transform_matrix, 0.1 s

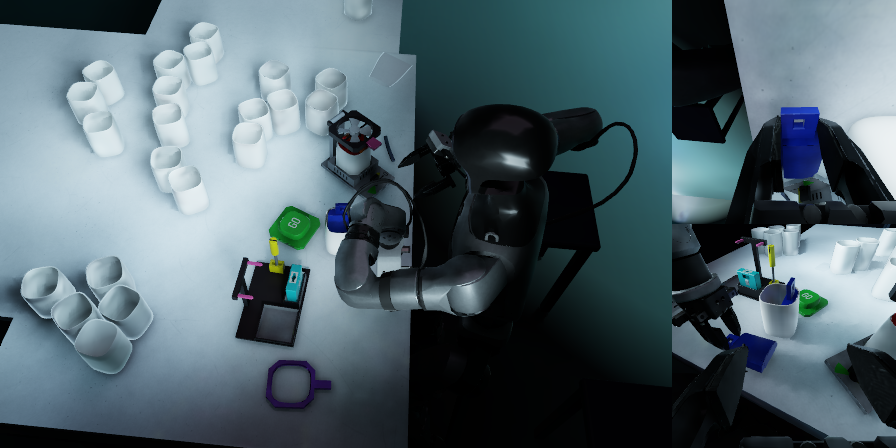R 175 -167 137, 70 60 -37, 65 -76 -1, 79. L 175 -26 41, 0 -19 -98, 95 31 -6, 28. Camera 58 608 1090, 20 -53 -83, -94 -35 0
right matrix: 0.289 0.650 0.703 0.175 0.239 -0.760 0.604 -0.167 0.927 -0.007 -0.375 0.137; gripper: 0.079
left matrix: -0.317 0.949 0.005 0.175 0.930 0.311 -0.193 -0.026 -0.185 -0.057 -0.981 0.041; gripper: 0.028

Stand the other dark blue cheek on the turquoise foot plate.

right matrix: 0.289 0.649 0.704 0.175 0.239 -0.761 0.603 -0.167 0.927 -0.006 -0.375 0.137; gripper: 0.080
left matrix: -0.560 0.804 -0.198 0.156 0.807 0.476 -0.349 -0.016 -0.187 -0.356 -0.916 0.074; gripper: 0.016
